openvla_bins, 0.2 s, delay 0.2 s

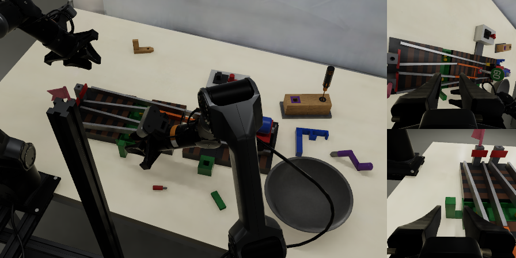R -154 35 1125, -85 12 51, 25 -76 60, 33. L -254 -170 1103, 56 35 75, 83 -30 -47, 28. Camera 960, 0 -63 -78

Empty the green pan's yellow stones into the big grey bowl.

128 128 128 129 128 128 81 128 128 128 128 128 128 72
